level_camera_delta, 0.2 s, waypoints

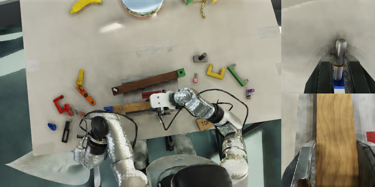R 35 752 73, -76 64 -11, -13 1 99, 30. L -187 820 -48, 4 95 31, -99 0 13, 8. Camera 833, 0 99 16, 100 0 0

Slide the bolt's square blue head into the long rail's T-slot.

R500500500500500500470 L500492500500500500492
